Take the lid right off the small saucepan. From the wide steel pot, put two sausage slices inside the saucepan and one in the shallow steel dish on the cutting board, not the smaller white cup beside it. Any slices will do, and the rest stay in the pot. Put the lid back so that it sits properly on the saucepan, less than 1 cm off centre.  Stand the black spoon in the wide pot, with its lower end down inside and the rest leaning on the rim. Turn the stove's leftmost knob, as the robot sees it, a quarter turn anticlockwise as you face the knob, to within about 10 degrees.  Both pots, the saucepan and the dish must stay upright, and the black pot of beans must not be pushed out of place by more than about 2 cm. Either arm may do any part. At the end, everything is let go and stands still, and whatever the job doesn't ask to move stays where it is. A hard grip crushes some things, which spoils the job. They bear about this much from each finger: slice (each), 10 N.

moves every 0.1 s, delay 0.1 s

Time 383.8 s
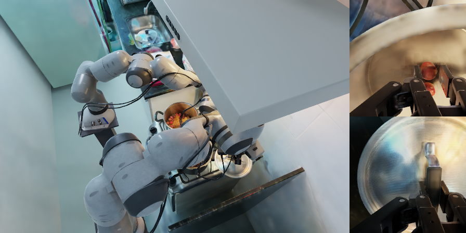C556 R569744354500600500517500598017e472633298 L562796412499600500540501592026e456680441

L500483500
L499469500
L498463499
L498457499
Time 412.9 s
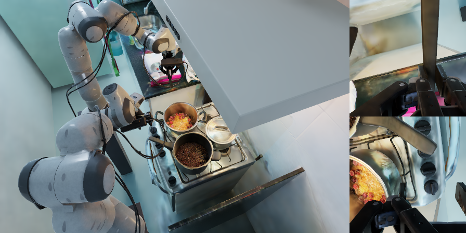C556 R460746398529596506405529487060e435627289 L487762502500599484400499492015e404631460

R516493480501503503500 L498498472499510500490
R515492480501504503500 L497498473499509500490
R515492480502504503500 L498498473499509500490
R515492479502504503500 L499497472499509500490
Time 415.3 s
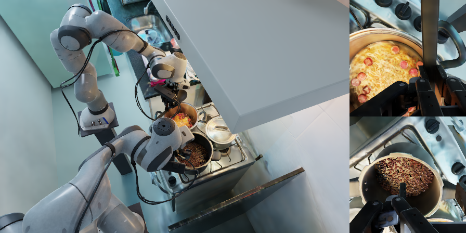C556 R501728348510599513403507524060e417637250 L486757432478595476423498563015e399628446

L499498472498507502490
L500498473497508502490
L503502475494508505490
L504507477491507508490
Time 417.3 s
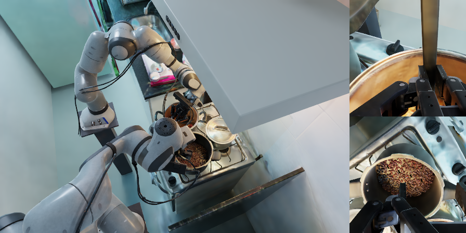C556 R501728348510599513403507524060e417637250 L491773421442565450434499575015e438651457

hold
hold
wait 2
L500500500499500501522
L500500500499500501522
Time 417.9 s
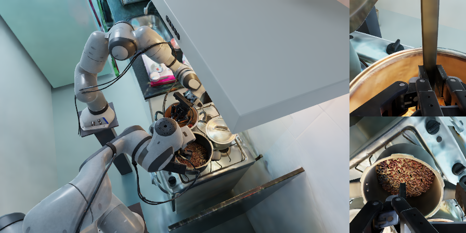C556 R501728348510599513403507524060e417637250 L491773421442565450434499575015e438652457

L500500500500500500522
L500499500500500500513
L504493504
L509489509
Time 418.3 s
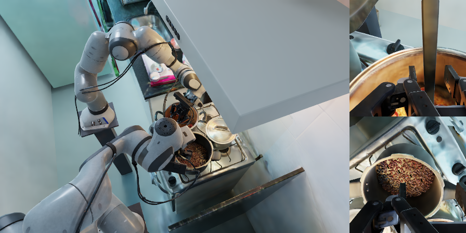C556 R501728348510599513403507524060e417637250 L492772421442564450434500576037e438652457

L517479516
L520474520501500499500
L516466521504500496500
L509461520507500493500
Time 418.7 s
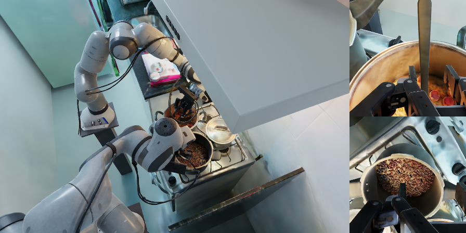C556 R501728348510599513403507524060e417637250 L500762429444567451434500575037e436650458

L502458516508500491500
L499461515508500491500
L497471512507500493500
L498478510506500494500
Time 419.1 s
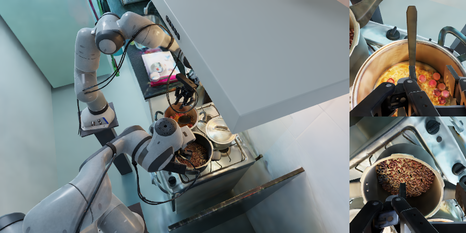C556 R501728348510599513403507524060e417637250 L500745435453579460434500575037e425641455

L499490505503500497500
L499499501
L500504500
hold
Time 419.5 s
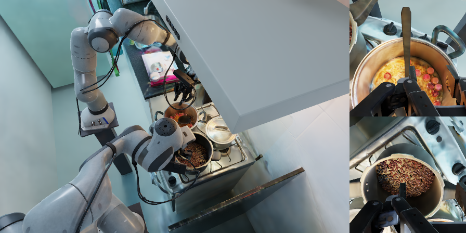C556 R501728348510599513403507524060e417637250 L500743437455581462434499575037e421638454

hold
hold
hold
hold
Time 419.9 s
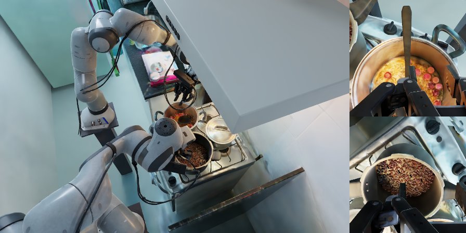C556 R501728348510599513403507524060e417637250 L500742437455581462434499575037e422638454

hold
hold
hold
hold
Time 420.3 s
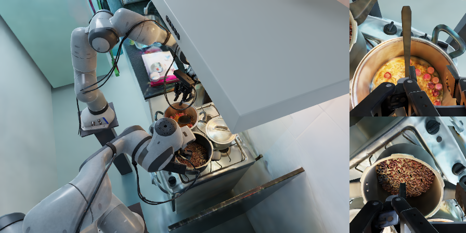C556 R501728348510599513403507524060e417637250 L500742437455581462434499575037e422638454

hold
hold
hold
hold
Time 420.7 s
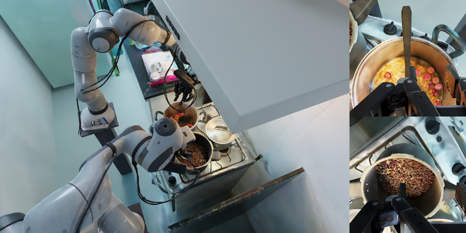C556 R501728348510599513403507524060e417637250 L500742437455581462434499575037e422638454

hold
hold
hold
hold
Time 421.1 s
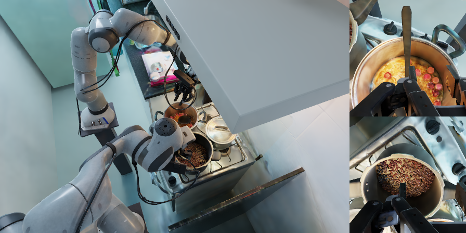C556 R501728348510599513403507524060e417637250 L500742437455581462434499575037e422638454

done
